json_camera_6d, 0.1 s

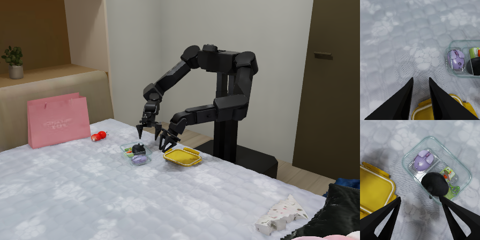R -179 99 1842, -11 98 -14, -97 -7 23, 87. L -87 145 1645, -52 86 0, -48 -29 82, 33. Camera 818, 0 -94 -34
{"right": {"position": [-0.179, 0.099, 1.842], "rotation": [-0.219, -0.165, -0.962, -0.970, -0.071, 0.233], "gripper": 0.087}, "left": {"position": [-0.087, 0.145, 1.645], "rotation": [-0.706, -0.424, -0.567, -0.485, -0.293, 0.824], "gripper": 0.033}}

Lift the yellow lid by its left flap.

{"right": {"position": [-0.162, 0.092, 1.851], "rotation": [0.041, -0.167, -0.985, -0.999, 0.021, -0.045], "gripper": 0.088}, "left": {"position": [-0.086, 0.147, 1.643], "rotation": [-0.705, -0.421, -0.571, -0.491, -0.291, 0.821], "gripper": 0.032}}
